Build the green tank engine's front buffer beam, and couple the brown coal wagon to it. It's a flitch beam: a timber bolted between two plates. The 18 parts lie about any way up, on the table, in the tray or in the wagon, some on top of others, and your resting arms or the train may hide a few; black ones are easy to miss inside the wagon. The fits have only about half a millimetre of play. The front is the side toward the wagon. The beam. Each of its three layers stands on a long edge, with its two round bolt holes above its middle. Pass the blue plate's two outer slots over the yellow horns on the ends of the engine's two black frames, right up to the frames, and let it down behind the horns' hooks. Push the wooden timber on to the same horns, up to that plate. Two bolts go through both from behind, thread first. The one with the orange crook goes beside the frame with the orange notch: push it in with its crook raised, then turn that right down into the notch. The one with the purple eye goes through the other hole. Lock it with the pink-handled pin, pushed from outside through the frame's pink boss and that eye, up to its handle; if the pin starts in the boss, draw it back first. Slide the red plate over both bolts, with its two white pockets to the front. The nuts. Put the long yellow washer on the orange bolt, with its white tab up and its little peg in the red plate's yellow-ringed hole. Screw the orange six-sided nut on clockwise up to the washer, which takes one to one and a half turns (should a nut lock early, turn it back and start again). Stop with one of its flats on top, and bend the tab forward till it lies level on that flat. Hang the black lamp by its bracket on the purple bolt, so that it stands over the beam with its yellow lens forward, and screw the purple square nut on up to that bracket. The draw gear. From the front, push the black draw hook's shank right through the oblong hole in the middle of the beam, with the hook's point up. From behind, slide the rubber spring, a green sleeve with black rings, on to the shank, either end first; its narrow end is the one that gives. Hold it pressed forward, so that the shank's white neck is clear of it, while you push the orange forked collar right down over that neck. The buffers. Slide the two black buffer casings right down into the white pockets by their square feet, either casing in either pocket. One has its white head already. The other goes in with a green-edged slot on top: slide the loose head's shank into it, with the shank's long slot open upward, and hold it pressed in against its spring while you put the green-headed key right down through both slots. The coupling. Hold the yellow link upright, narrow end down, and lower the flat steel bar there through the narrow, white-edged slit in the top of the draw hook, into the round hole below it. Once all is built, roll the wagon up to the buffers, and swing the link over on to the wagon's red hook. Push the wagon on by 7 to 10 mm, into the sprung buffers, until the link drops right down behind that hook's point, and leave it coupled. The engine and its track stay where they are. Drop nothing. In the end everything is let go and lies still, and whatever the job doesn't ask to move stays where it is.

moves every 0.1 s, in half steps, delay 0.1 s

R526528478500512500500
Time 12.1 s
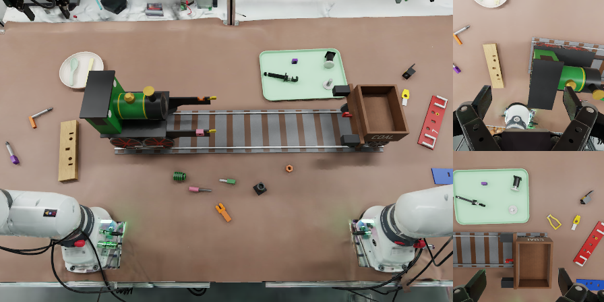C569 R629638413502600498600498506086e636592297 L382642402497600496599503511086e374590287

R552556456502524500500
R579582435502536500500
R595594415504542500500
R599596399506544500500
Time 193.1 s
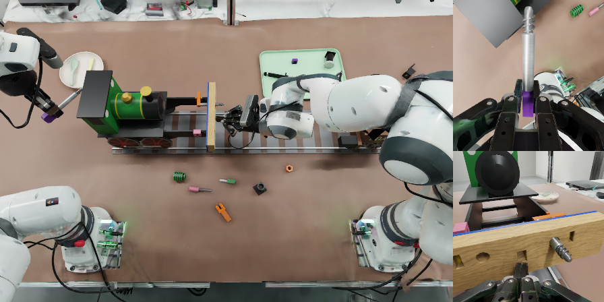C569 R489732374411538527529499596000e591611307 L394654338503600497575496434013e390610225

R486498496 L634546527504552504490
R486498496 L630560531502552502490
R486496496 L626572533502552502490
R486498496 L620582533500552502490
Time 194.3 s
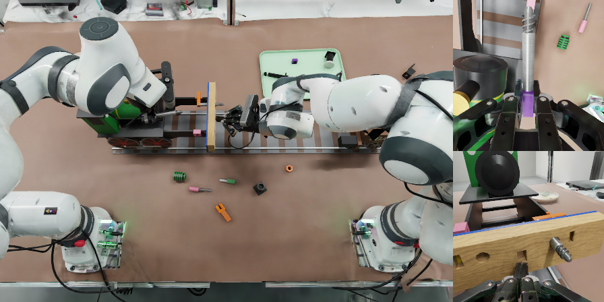C569 R489732374411538527529499596000e591611307 L445690352502600502514502401013e386596249

R486498496 L542630538500524504490
R486498496 L526622540500518504490
R486498496 L516614540500512504490
R486498496 L510598536500506504490
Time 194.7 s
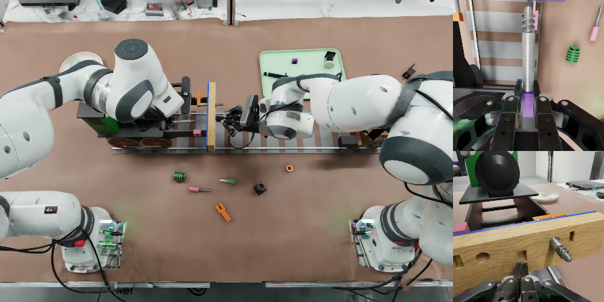C569 R489732374411538527529499596000e591611307 L453709357502600501503501400013e388592267

R486498496 L508586532
R486498496 L510576528
R486498496 L512570524
R486498496 L510546518
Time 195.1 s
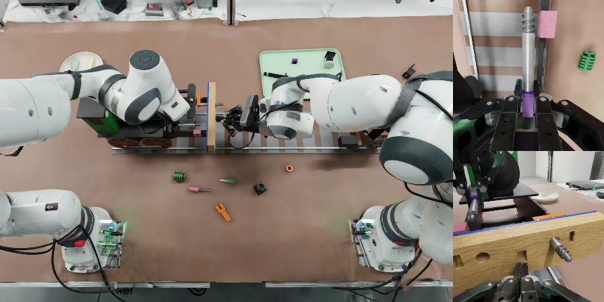C569 R489732374411538527529499596000e591611307 L454722361501600501502501400013e389591283

R486498496 L508536508
R486498496 L504522502
R486498496 L500508500
R486498496
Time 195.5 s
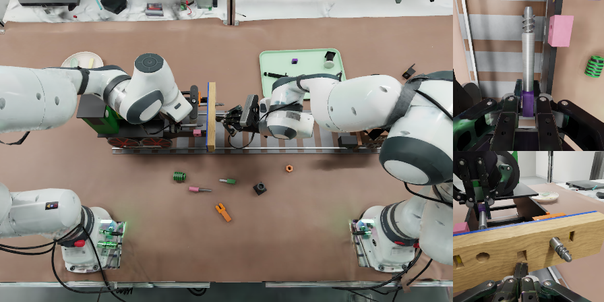C569 R489732374411538527529499596000e591611307 L455728363502600500502500400013e388592291

R486498496 L500494500
R486498496 L500494500504504504490
R486498496 L500494500504504504490
R486498496 L500494500
R486498496 L500494500
R486498496 L498494500
R486498496 L498494500
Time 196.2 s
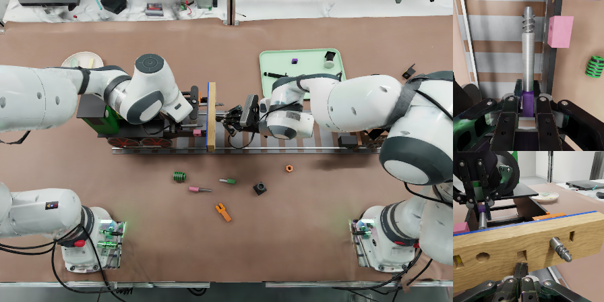C569 R489732374411538527529499596000e591611307 L455728363502600501501501400013e388592292

R486498496 L498496500
R486498496 L498496500
R486498496 L498496500
R486498496 L508496502
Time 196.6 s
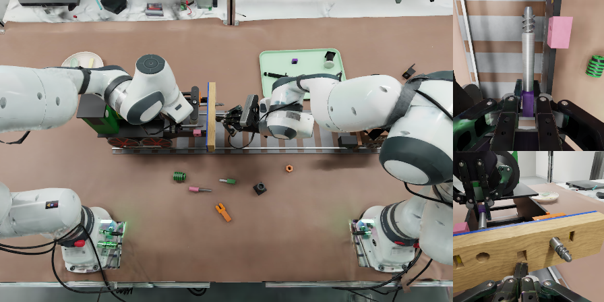C569 R489732374411538527529499596000e591611307 L455728363502600501501501400013e388592292

R486498496 L514496502
R486498496 L522496502
R486498496 L520496502
R486498496 L520498502
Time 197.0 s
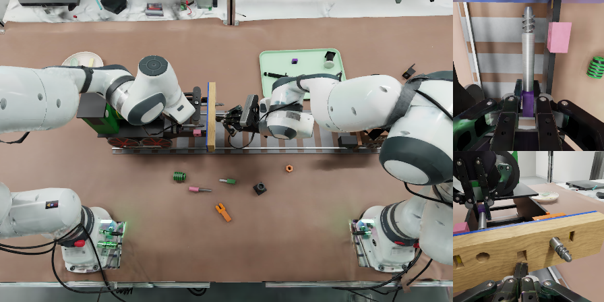C569 R489732374411538527529499596000e591611307 L457727363501600503501503400013e388592292

R486498496 L520500502
R486498496 L522502502496502502490
R486498496 L524502502
R486498496 L520500502
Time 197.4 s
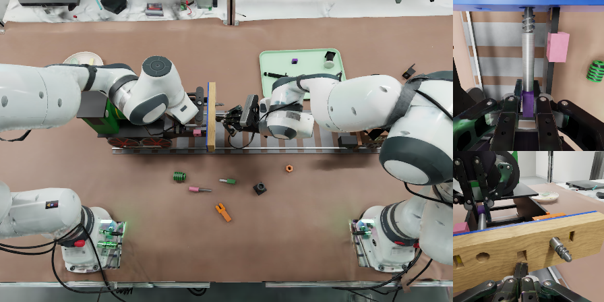C569 R489732374411538527529499596000e591611307 L459727363501600504501504400013e388593293

R486498496 L514500502
R486496496 L508500502
R486496496 L508500502
R486498496 L508498502
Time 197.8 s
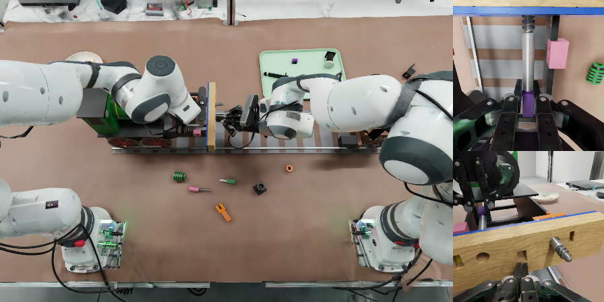C569 R489732374411538527529499596000e591611307 L460727363500600503501503400013e388593295

R486496496 L508498502
R486498496 L506498502
R486498496 L506498502
R486496496 L506498502
R486496496 L506498502
R486498496 L506498502
R486498496 L508500502
R486496496 L508500502
R486498496 L506500502
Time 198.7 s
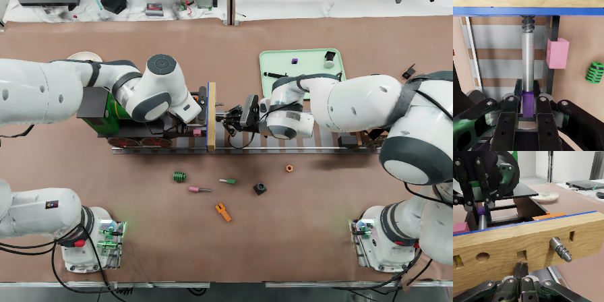C569 R489732374411538527529499596000e591611307 L460727363500600502500502400013e388593296

R486498496 L506500500
R486496496 L504500500
R486496496
R486496496
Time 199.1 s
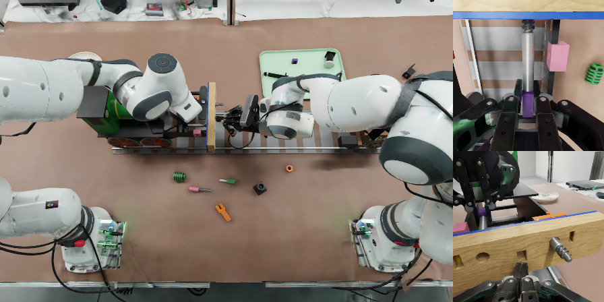C569 R489732374411538527529499596000e591611307 L461727363500600501500501400013e388594297

R486498496 L506498500
R486496496 L512498500
R486496496 L514498500
R486496496 L518498500
R486496496 L520498500
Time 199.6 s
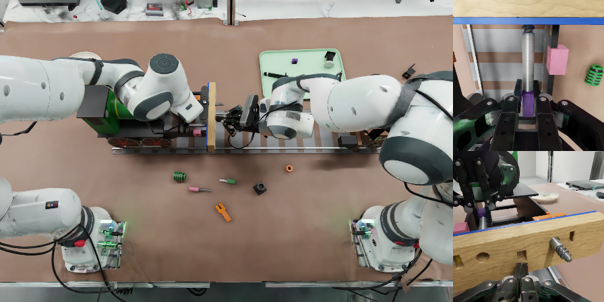C569 R489732374411538527529499596000e591611307 L462727363500600502500502400013e388594298

R486498496 L520500500
R486496496 L520500500
R486496496 L518500500
R486496496 L518500500
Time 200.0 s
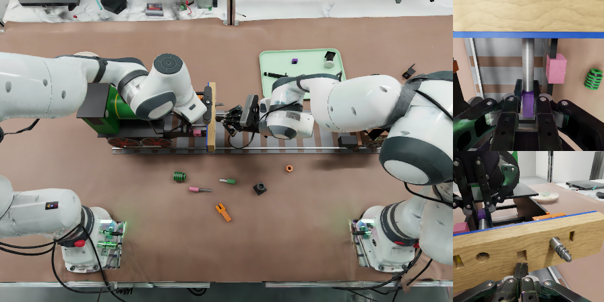C569 R489732374411538527529499596000e591611307 L465727363500600502500502400013e388594300

R486496496 L518500500
R486496496 L518498500
R486496496 L516498500
R486496496 L518498500
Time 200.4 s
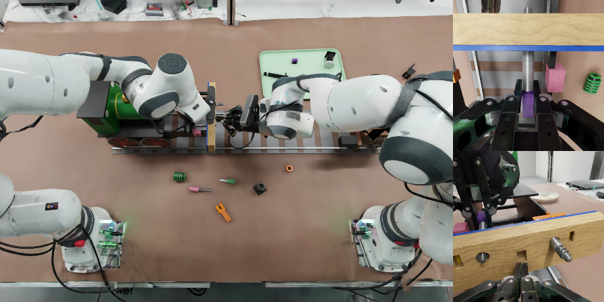C569 R489732374411538527529499596000e591611307 L467727363500600502500502400013e388595302

R486496496 L518498500
R486496496 L518498500
R486496496 L518498500
R486496496 L520498500
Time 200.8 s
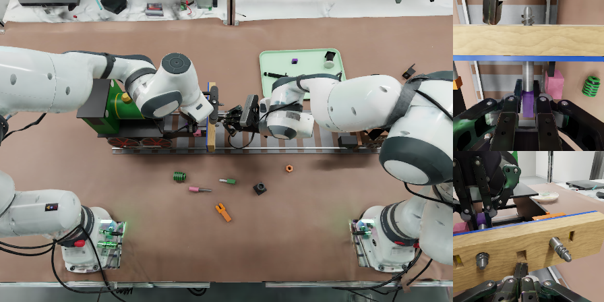C569 R489732374411538527529499596000e591611307 L470727363500600502500502400013e388596304

R486496496 L518498500
R486496496 L520498500
R486496496 L520498500
R486496496 L518498500
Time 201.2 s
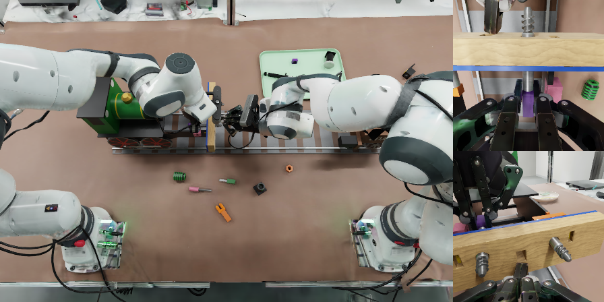C569 R489732374411538527529499596000e591611307 L472727363500600501500501400013e388597306

R486496496 L514498500
R486496496 L508498500
R486496496 L506498500
R486494496 L506498500
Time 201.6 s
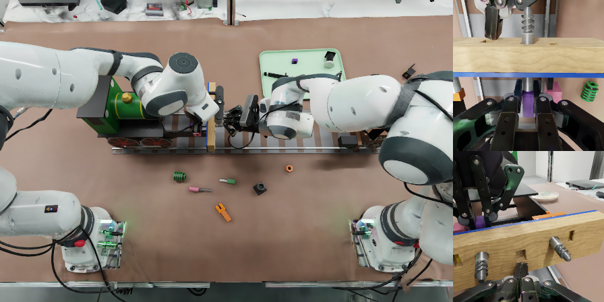C569 R489732374412538527529499596000e591611307 L474727363500600501500501400013e389597308

R486494496 L506498500
R486494496 L506498500
R486494496 L506498500
R486494494 L504498500
R486494494 L504498500
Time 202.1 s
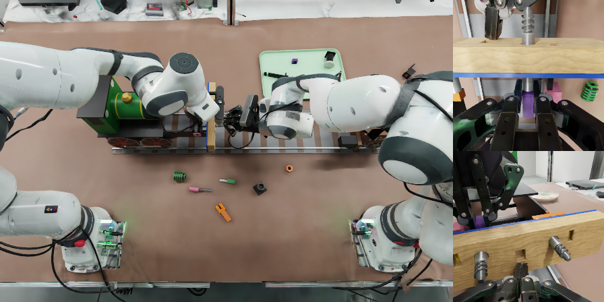C569 R489732374412538527529499596000e590611308 L474727363500600501500501400013e389597308

R486492494 L504498500
R486492494 L504498500
R486492494 L504498500
R486492494 L504498500
R486492494
R486492494 L504498500
R486492494
R486492494
R486492494
R486492494 L504498500500500500514
R486492494 L504498500500500500509
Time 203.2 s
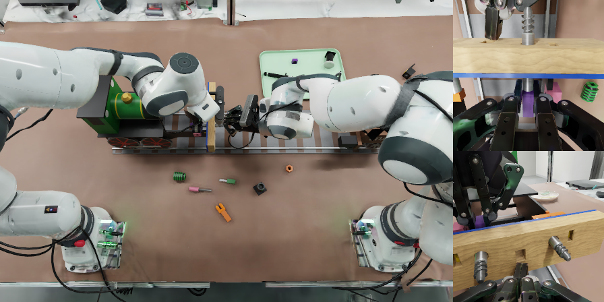C569 R489732374412538527529499596000e590611308 L474727363500600501500501400013e389597308

R486492494 L502500500500500500509
R500500500500500500500 L500500500
L500500500500500500500
L492502504
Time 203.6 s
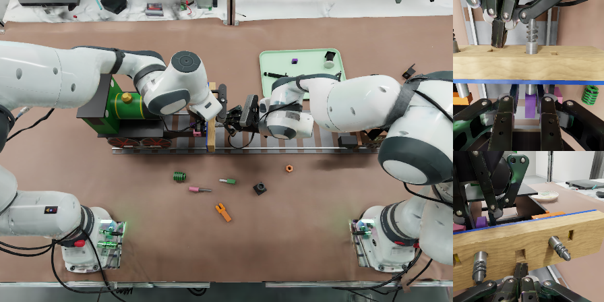C569 R489732375412538527529499596000e590611308 L477726364501600503500503400022e389597308

L486504506
L482508504
L482508502
L478494502
L474478500
L472458500
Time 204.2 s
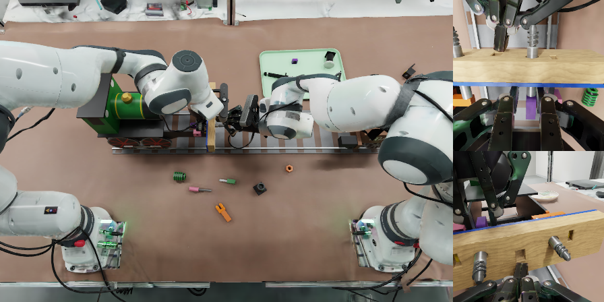C569 R489732375412538527529499596000e590611307 L478725364502600503500503400022e389597307

Re486502478 L470440500
Re482502474 L462420504500498504500
L456406508502496504500
L440396519504488508500
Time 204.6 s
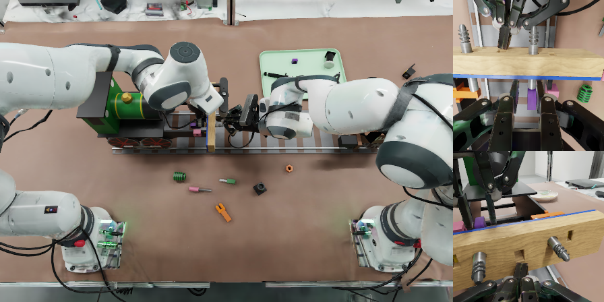C569 R489732375412539528529499596000e589612306 L479717365503600501502501400022e389596303

L420394531504480510500
Re486504482 L402396543502472512500
Re484504478 L392398551502466510500
R522500496 L385402555500460510500
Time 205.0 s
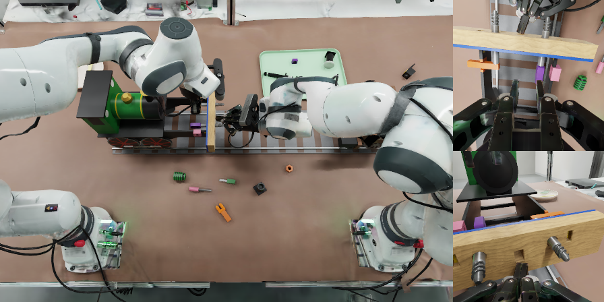C569 R489732375412539528529498596000e588612304 L473701370500600504512504401022e389593293

R546500494 L383406555500454508500
R570496489 L384408551500450508540
R592494487498500498500e536464482 L384412547500448506540
R596474465498500488500e560444467 L382412541498446506540
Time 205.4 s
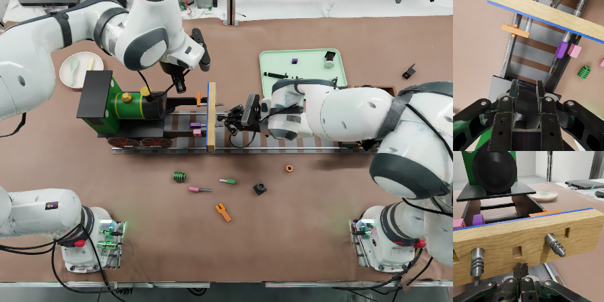C569 R490733375412538527529498596000e586612302 L462688378496600505530505405023e388592287

R589450439498496480500 L382414537498446506534
R571430411494494474500 L380416533498444504522
R563418397494494470500 L380416529500444502510
R557416393494494468500 L376420523500440500500
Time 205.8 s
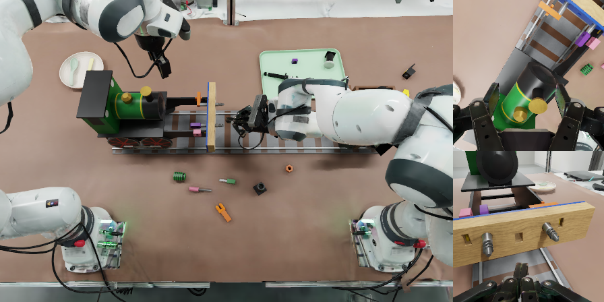C569 R499730371416547528529495596000e592606297 L446673388492600504556508418070e387591284

R553422390494494466500 L372422517498440500500
R545436390492492464540 L368426509498436500500
R537448388492492462540 L368430503498436498500
R527462402494492466540 L366438495498432496500
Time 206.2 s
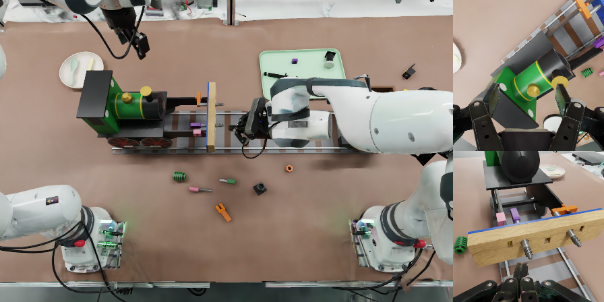C569 R502720357426562525527493596006e603598290 L429660393491600503578509438070e386591282

R517470420496492468533 L364444487498430494500
R511478438498492472521 L360456477500428492500
R508482448500494474510 L360466469500428490500
R510486460500496480500 L362488459500428488500
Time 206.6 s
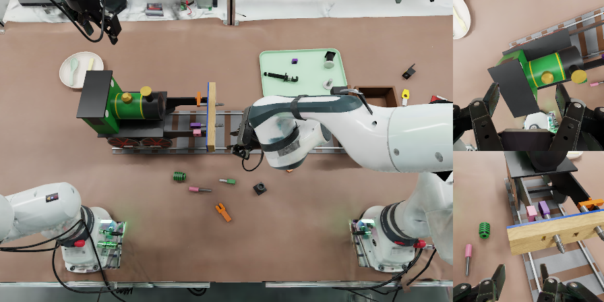C569 R501716344436574520522493597044e607596286 L411651395493600501595507469070e385591279

R516494470500496484500 L366510449498430488500
R526500478500496486500 L404524449498450492500
R530502486500496486500 L440528453498470496500
R532500486500498488500 L474524462498484498500
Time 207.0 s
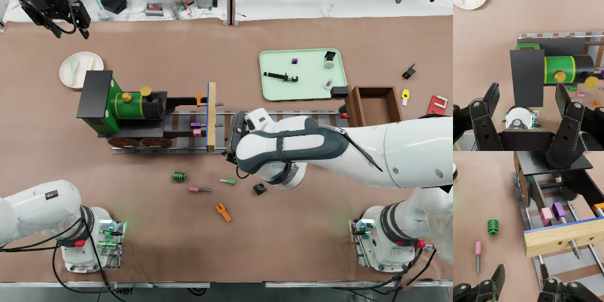C569 R497715338442579519520492598045e607596284 L394648393498600500600502498070e386591275

R530498480500498488500 L488520470500492498500
R530494478500496490500 L490516474500494498500
R530494474498496490500 L490516476
R528494466498494488500 L490518476
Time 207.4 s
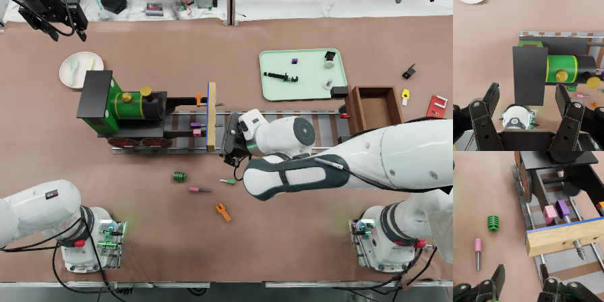C569 R496716337446582519520490597045e607596284 L393649392498600499600502501070e386591273

R524498462496494486500 L490518476
R516506448492494480500 L490518476
R509514438490492476500 L488518476
R493524432490490470500 L488518476
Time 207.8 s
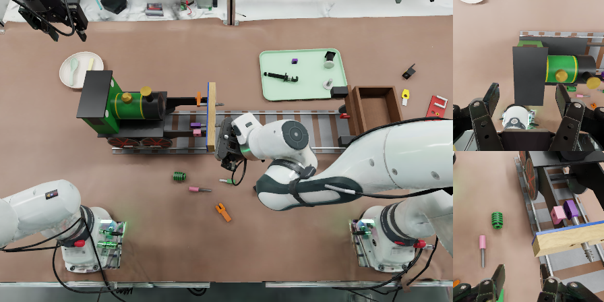C569 R494715334450585519519489598045e608595283 L393649392498600499600502502070e386591273

R475530436490490468500 L486516478
R458542446492490466500 L486514482
R448556460496492464500 L488512484
R442572467498494464500 L488512488
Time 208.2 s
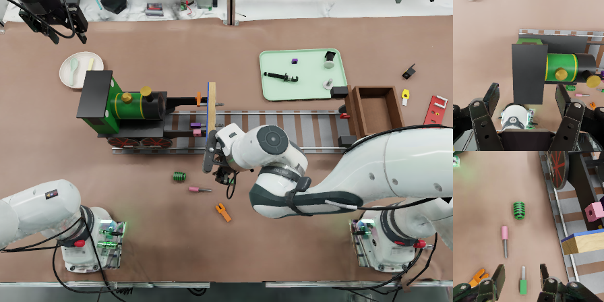C569 R491717321461592511513494599045e606596280 L393650390498600499600502503070e387591272

R438582471496494464500 L492508492
R438588477496494466500 L496506496
R438590485494494468500 L498504500
R442586495494496470500 L498504500
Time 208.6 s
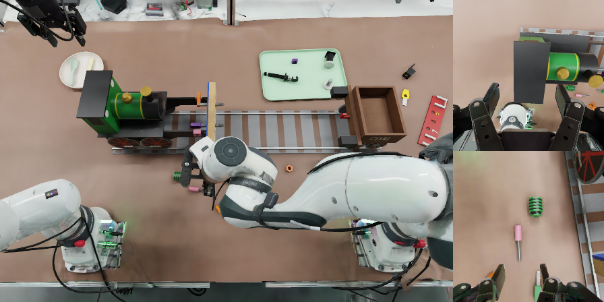C569 R480727313478597508507494600045e591605273 L392651389499600499600502505070e388591270

R446582502494496472500 L498504500
R450576506494496476500e418582523 L498504500
R456572506492496478500e426580529
R464570510492498482500
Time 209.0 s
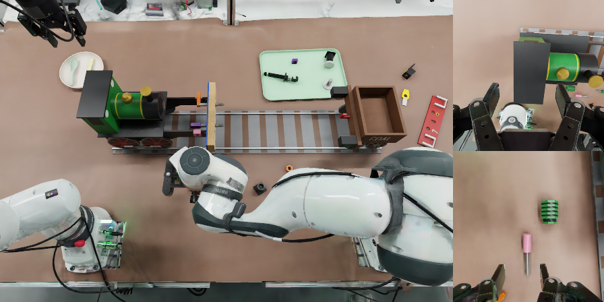C569 R471738309490599506504495600045e578617270 L392651389499600499600501505070e388591270

R470566516494498482500
R482570518496500488500
R492576518496500490500
R502558518496500494500
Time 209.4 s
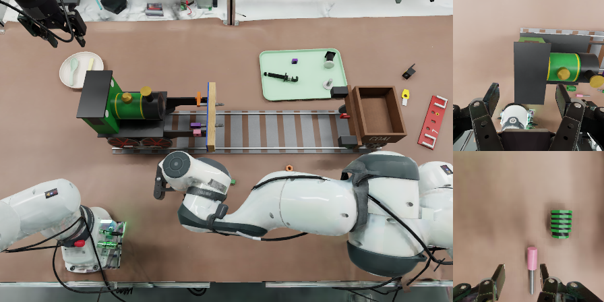C569 R466748308496600504502496600045e570627272 L391651389499600499600501504070e388591270

R508538518496502494500
R508516518494502496500
R508502518494502498500
R510498516494502498500
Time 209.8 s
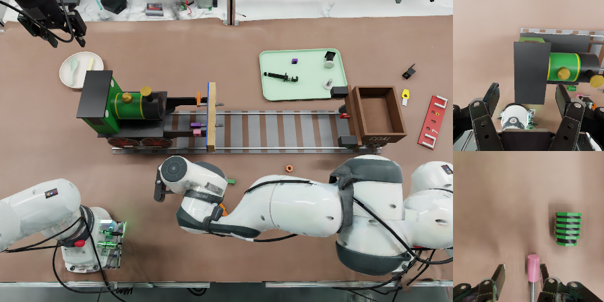C569 R465754308498600505502495600045e567632272 L391651389498600499600502503070e388591270

R512500516494502498500
R516502516494502498500
R516502516494502496500
R516502516494502496500
R516502516494502496500
R516502516494502496500
R518504514494502496500
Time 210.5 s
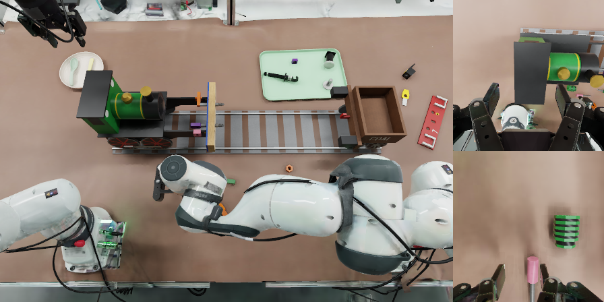C569 R464753308497600505502496600045e567632273 L391651389498600499600502503070e388591270

R516502514
R512500508
R508498502
R506496498
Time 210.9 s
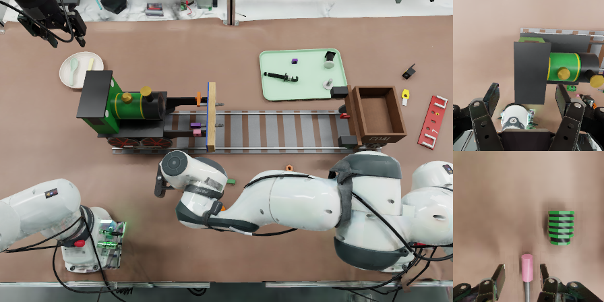C569 R465754311499600503504497600045e566632275 L391651389498600499600502503070e388591270

R506496498
R506496502
R506496502
R506496502
R506496502
R506496502
R508496502
R506496502
R506496502
R506496502
R504496500
R504496500
R506506504498500502500
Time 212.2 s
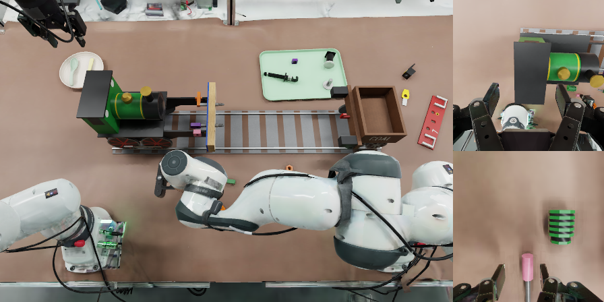C569 R466754310499600502504498600045e566632275 L391651389498600499600502503070e388591270

R508514506496502502500
R508520510
R508524512496504502500
R508528510
R506530506
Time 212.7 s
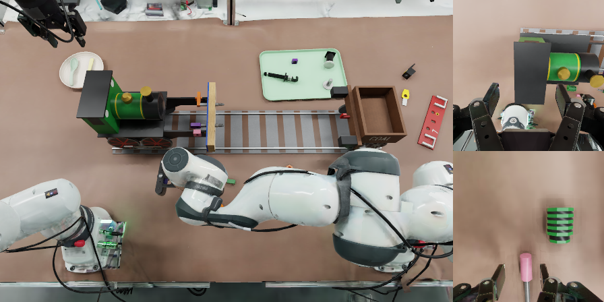C569 R466755311499600500506500600045e566633276 L391651389498600499600502503070e388591270

R502532504
R500530502
R498524504
R498518506
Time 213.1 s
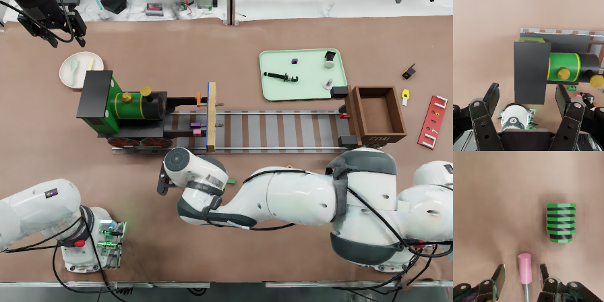C569 R467758311500600499507501600045e566634277 L391651389498600499600502503070e388591270

R498514506502496504500
R496510506502496504500
R496510506
R498510506
R498510506
R498510506
R498510506
R498510506
